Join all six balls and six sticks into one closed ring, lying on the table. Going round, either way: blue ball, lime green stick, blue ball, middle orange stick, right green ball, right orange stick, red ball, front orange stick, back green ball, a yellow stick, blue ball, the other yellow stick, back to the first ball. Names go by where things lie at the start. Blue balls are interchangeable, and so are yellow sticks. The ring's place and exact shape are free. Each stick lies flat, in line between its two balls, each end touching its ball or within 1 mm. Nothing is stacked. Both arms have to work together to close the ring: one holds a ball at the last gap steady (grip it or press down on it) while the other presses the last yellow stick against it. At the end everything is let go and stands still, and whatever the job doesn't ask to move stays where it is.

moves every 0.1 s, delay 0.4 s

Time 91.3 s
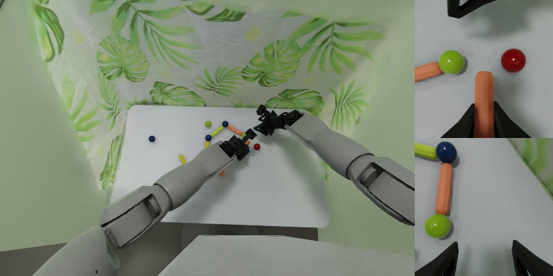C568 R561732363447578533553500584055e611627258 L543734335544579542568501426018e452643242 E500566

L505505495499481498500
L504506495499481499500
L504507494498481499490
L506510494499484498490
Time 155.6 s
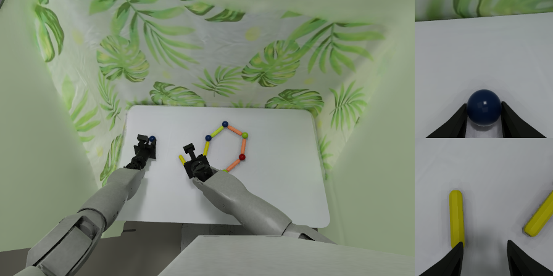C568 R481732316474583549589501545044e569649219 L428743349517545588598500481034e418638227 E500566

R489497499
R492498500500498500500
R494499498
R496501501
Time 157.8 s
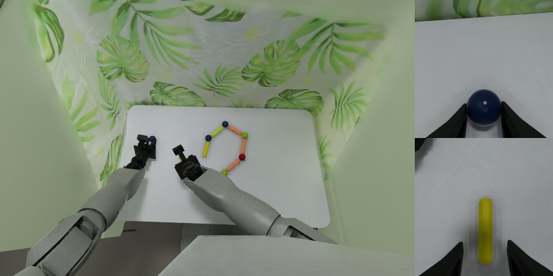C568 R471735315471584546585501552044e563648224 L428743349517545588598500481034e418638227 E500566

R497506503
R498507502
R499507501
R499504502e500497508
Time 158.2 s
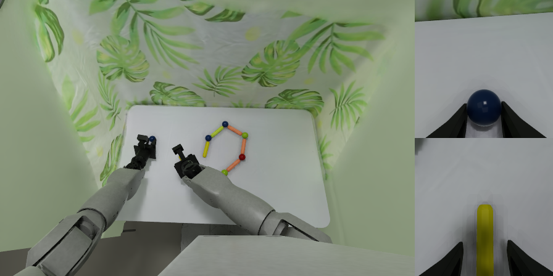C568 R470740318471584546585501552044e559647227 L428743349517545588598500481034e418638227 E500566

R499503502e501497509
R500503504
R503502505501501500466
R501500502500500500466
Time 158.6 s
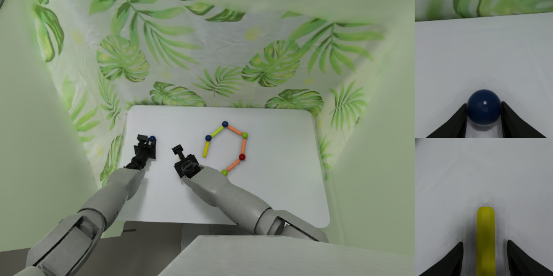C568 R469743318470584546585501553044e557646229 L428743349517545588598500481034e418638227 E500566

R502499500500500500480
R502499500500501500493
R502499500500501500493
R501499499499500500493
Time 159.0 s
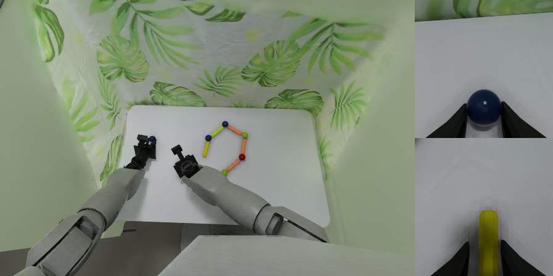C568 R468744319470583547585500553018e556646231 L428743349517545588598500481034e418638227 E500566

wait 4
R503485498 L498485495
R506472496 L495472491
R516469503 L503470485500506500490
R527475507 L507480481499512501490
R527484509 L511487485499511501490
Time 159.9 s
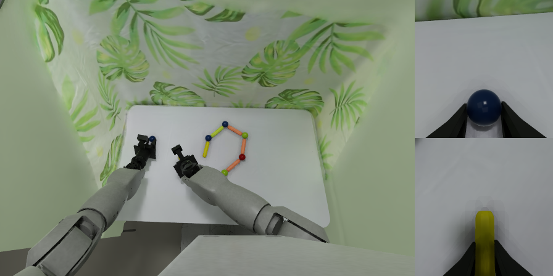C568 R468743318470584545584501554018e559646230 L430741349517545588598500481034e415637226 E500566

R533493506 L520492489500511501490
R535497501 L527495489501512500490
R538498499 L530497487501513499490
R541501494 L528496488501512500490
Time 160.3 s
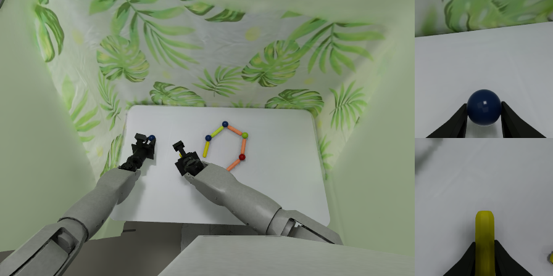C568 R475732320469583546584501554018e568647228 L432732344527545585595500470034e407633220 E500566

R542500492 L526496487500512500490
R540499488 L526496488501512500490
R538499485 L525496489501512500490
R538499485500499500490 L527496489501512500490
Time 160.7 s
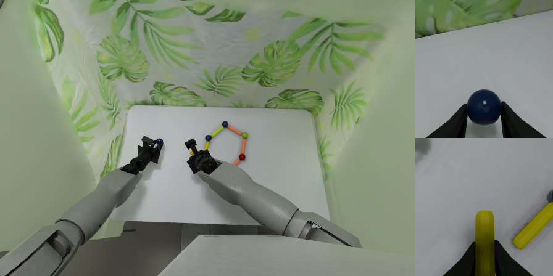C568 R489732320470584546585501553018e579648225 L443732339541545580589500455034e405632219 E500566

R537498486500498500490 L527496489501512500490
R538498486501493500504 L528496488501512500490
R538497487501489500500 L529496488501512499490
R541497488502487499500 L530496489501512499490
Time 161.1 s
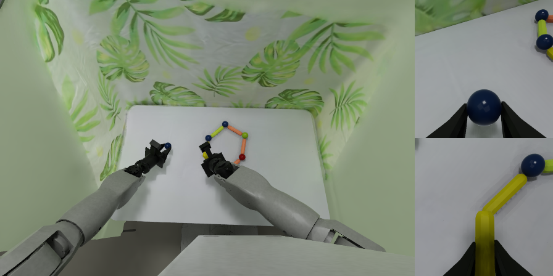C568 R503732315470584546584501554018e593646221 L454732333554544571580499440034e404631219 E500566

R543496495502488498490 L529497489501512500490
R542495499502488499490 L530496489501513500490
R541495500502488499504 L532495489501513499490
R536496514502487499500 L531496489501512499490
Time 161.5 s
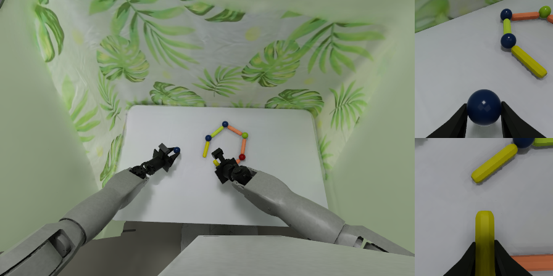C568 R516732307463584541577503564018e608642218 L465732328565544562569500427034e404631221 E500566

R530497527501487498500 L530498489501512499490
R525495539502489498490 L529499488500512499490
R511494532503494500490 L525507491500510499490
R501497517502498500504 L518513495501508500490
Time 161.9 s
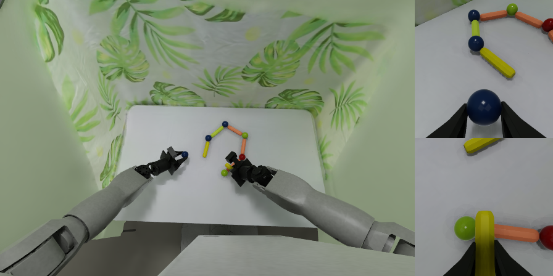C568 R530732305456584533564503577018e622635223 L475732322575544550555500417034e406632223 E500566

R494503500 L515515496501507500490
R492504494 L513510497500506500490
R494502498500499501490 L509508501
R498501501 L506507503
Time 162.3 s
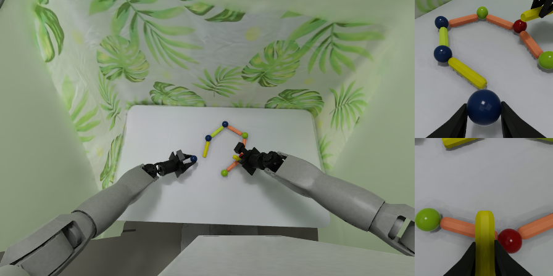C568 R537730318455583532557500582018e625632230 L484735318582543538542500409034e409633227 E500566

R499501501501499500504 L505508502
R498500501 L506507499
R498499501 L505504499
R498498501501500500490 L506502501
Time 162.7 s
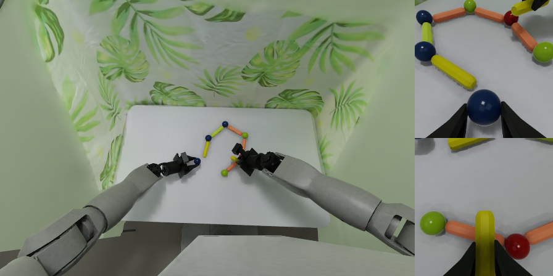C568 R534732315454583530556501583018e624632231 L487739317583544534538500407034e414636229 E500566

R498498501 L506502502
R498498500500499500504 L507501503
R498498500 L508500502
L505499501
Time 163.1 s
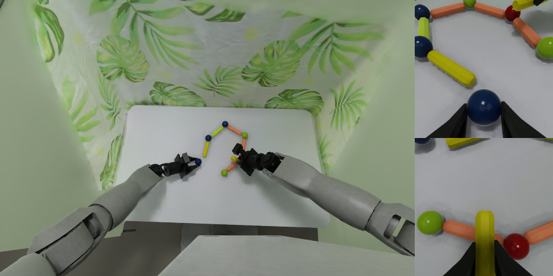C568 R534733316454583530556501583018e624632231 L488742317583544534538500407034e417637231 E500566

R500498501500500500490 L503499500
L502499499
R500499501500500500504 L502499499
L502499499
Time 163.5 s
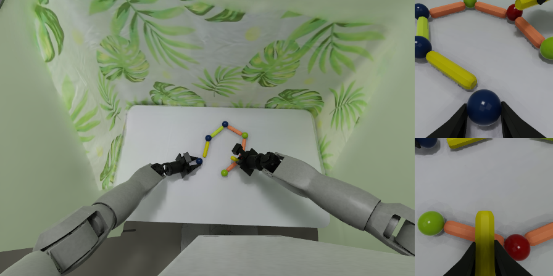C568 R534733316454583530556501583018e624632231 L489743319583544534538500407034e419638232 E500566

L502499499
R500499500500500500490 L502498500
L501498500
R501499500500500500504
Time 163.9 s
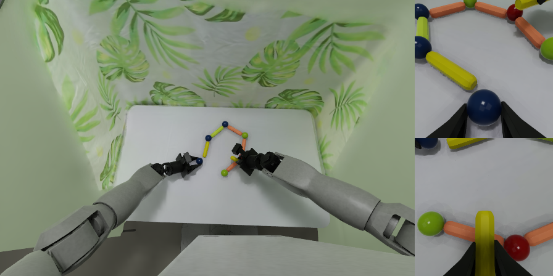C568 R534732316454583530556501583018e624632231 L489743318583544534538500407034e419638232 E500566

hold
hold
R500498499500500500490
hold
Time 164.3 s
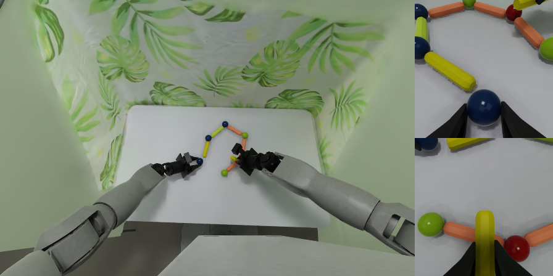C568 R534732316454583530556501583018e623632231 L490743318583543534538500407034e420638232 E500566

R486499498500500500504
R471501498
R463500497
R459498496500500500490
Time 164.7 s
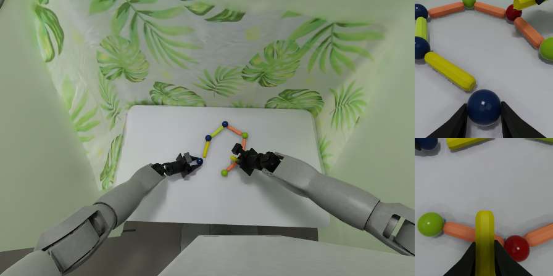C568 R534732316454583530556501583018e623633231 L490743318583543534538500407034e420638232 E500566

R461497498
R465497499501500500504
R462498497
R464500497
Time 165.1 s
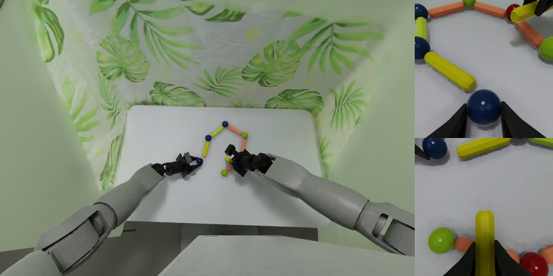C568 R523734314454584530556501583018e617636232 L490743318583543534538500407034e420638232 E500566

R467499497500500500490
R477497498
R490505500500500501504
R498513501
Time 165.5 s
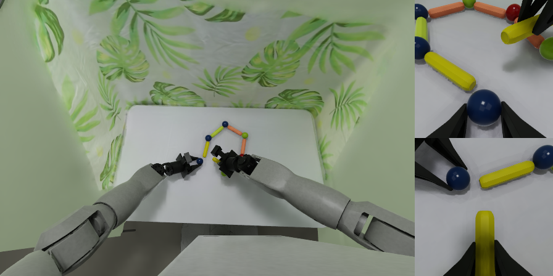C568 R510734314454584531556500583018e608639233 L490743318583543534538500407034e420638232 E500566

R503513501
R500510499500499500490
R497508500
R496507501500500500504
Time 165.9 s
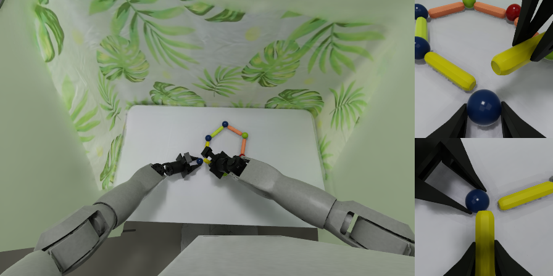C568 R503736314453583531556501583018e603641234 L490743318583543534538500407034e420638232 E500566

R497505501
R499505500
R500505500500500500490
R500504500
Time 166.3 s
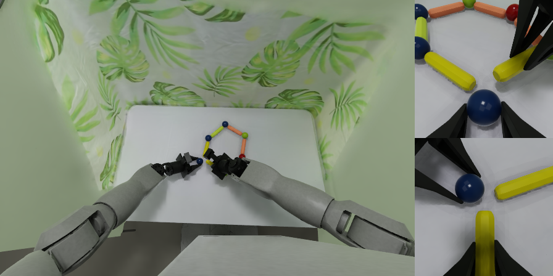C568 R504740313454583530555501583018e601642234 L490743318583543534538500407034e420638232 E500566

R500502498500500500504
R499501498
R499501498
R499500498500499500490
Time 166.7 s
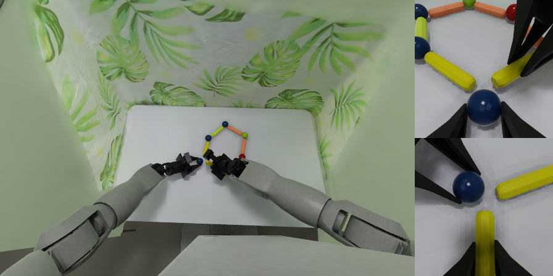C568 R504743313454583530556501583018e599642234 L490743318583543534538500407034e420638232 E500566

R499499499
R499498499500500501504
R500498500
hold
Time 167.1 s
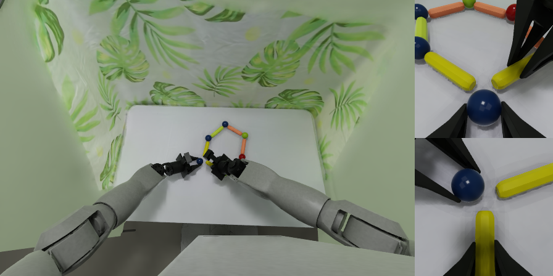C568 R504744313454583530556500583018e599642234 L490743318583543534538500407034e420638232 E500566

R500499500500500500490
hold
R503500500500500500504 L503498502500499500490
R506502499 L505498504500498499490
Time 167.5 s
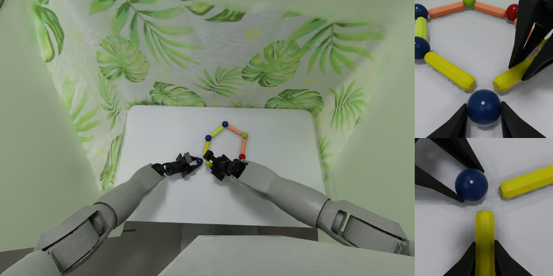C568 R504744313453583530555501583018e599642234 L490743318583543534538500407034e420638232 E500566

R505502499 L506498504
R504501500500500500490 L508499502
R503500500 L508499502
R502499500500500500504 L506499502
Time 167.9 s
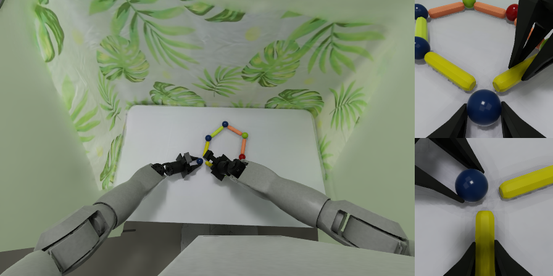C568 R504744313453583530555501583018e599642234 L490743318583543534538500407034e420638232 E500566

R501498500 L505499502
R500497500 L504499502500500501490
R500498500500500500490 L503499502
L503498502
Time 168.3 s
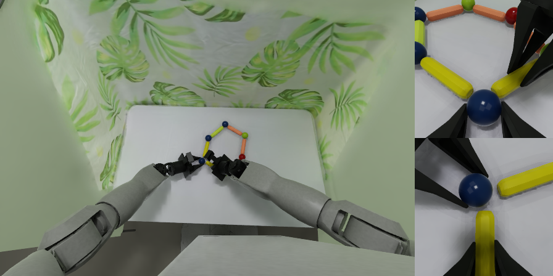C568 R505744313453583530555501583018e599642234 L492743319584543534538500407034e421638232 E500566

R501499500500500500504 L502498501
L502499500
L502499500
R501499500500500500490 L502499500
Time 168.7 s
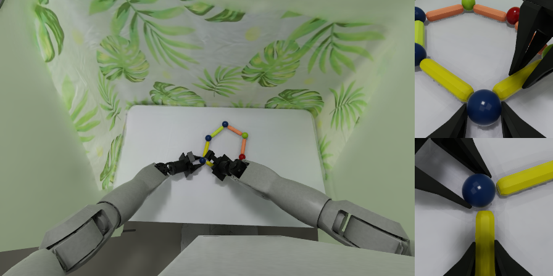C568 R505744313453583530555501583018e599642234 L493743319583543534538500408034e422638233 E500566

L502498500
R500499499500500500504
hold
hold
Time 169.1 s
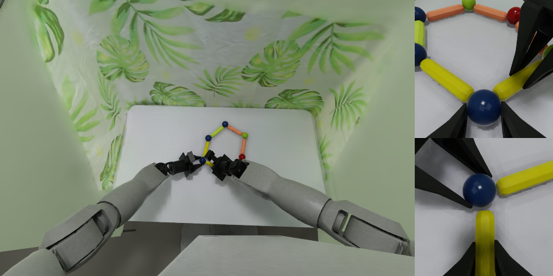C568 R505744313453583530555501583018e600642234 L493743320583543535538500408034e422638233 E500566

R500499500500500500490
hold
R500498500500500500504
L500499501
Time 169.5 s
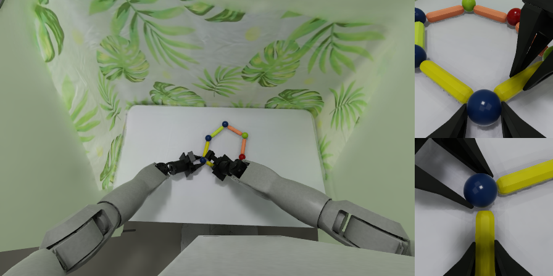C568 R505744313453583530555501583018e600642234 L494743320583543535538500408034e422638233 E500566

L501500501
R500499500500500500490 L502499501
L503499501
R500499500500500500504 L501498501
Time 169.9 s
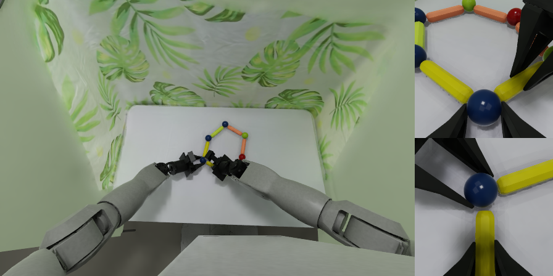C568 R505744313453583530555501583018e600642234 L494743320583543535538500408034e422638233 E500566

L501498501
R500499500500500500490
hold
R500498500500500500504
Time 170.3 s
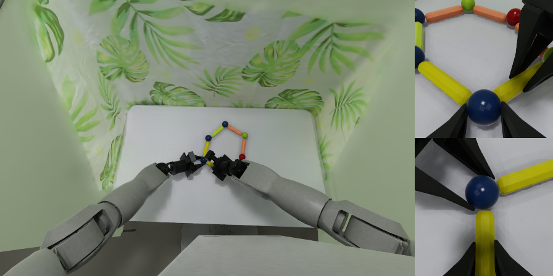C568 R505744313453583530555501583018e600642234 L494743320583543535538500408034e422639233 E500566

hold
hold
R500499500500500500490
hold
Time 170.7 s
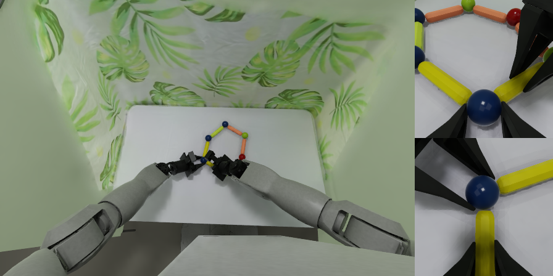C568 R505744313453583530555501583018e600642234 L494743320583543535538500408034e422639233 E500566

R500499500500500500504
L501499500
hold
R500498500500500500490
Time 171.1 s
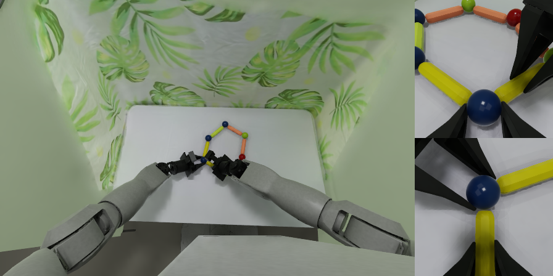C568 R505744313453583530555501583018e600642234 L494743320583543535538500408034e422639233 E500566

hold
R500499500500500500504
R499498500500500500529 L500499500500500499514
R500499500500500500529 L500499500500500500514
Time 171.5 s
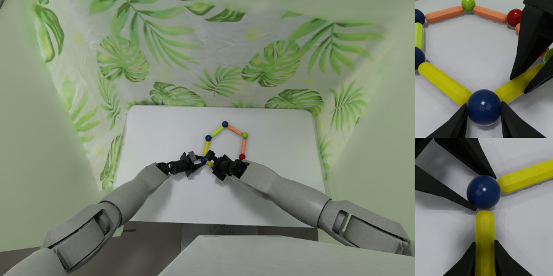C568 R505744313453583530555501583018e600642234 L495743320583543535538500408034e422639233 E500566

R500499500500500500520 L500499500500500500511
L498499500
L498498500
L498498500
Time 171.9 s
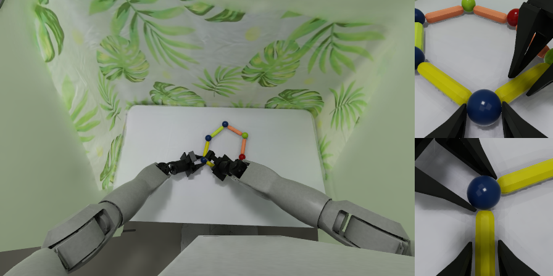C568 R505744313453583530555501583042e600642234 L495743320583543535538500408045e423639233 E500566

hold
R501491500
R502483501
R505476499
R510474498
R515472493
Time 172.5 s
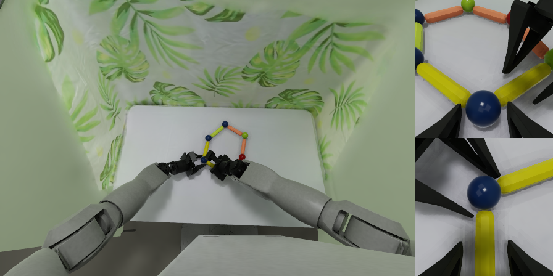C568 R505744313453583530555501584045e601642234 L495743320583543535538500408046e423639233 E500566

R517474490499501499500
R516477490
R510487494
R507489496
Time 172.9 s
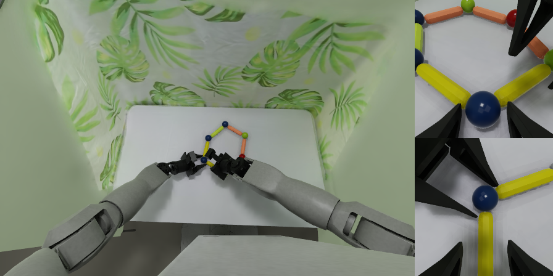C568 R507733312453583530555500584045e607640232 L495743320583543535538500408046e423639233 E500566

R507488496
R507487496
R507489497
R507492498
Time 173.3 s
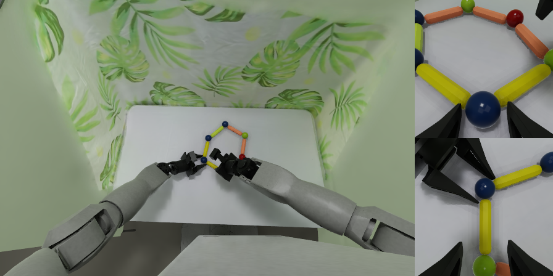C568 R511728309454583530555501584045e614638230 L495743320583543535538500408046e423639233 E500566

R505492497
R504492497
R505492498
R505493499
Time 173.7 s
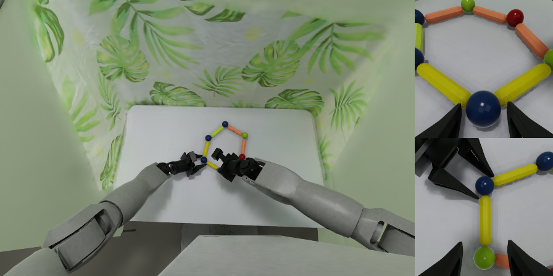C568 R513723308454583530555501583045e617637228 L495743320583543535538500408046e423639233 E500566

R504496499
R502498500
hold
hold
